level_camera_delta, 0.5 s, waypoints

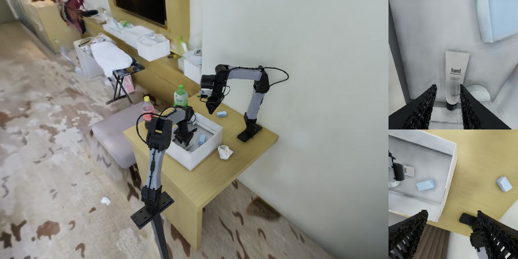R 117 820 1084, -10 99 -1, 46 5 89, 86. L -62 960 928, 1 100 2, 81 1 -59, 42. Camera 1040, 0 67 74, 100 0 0

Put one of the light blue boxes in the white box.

R500500500 L457399516531486502499
